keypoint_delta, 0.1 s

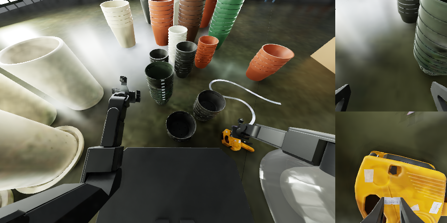R 484 708 198, -1 100 6, 94 3 -33, 20. L -235 438 396, -6 52 85, 99 14 -1, 99. Base. Camera 768, -1 86 50, 100 1 0

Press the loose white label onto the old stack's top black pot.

R512470480509498522501498529 L500500500496500500505501500 B500500500
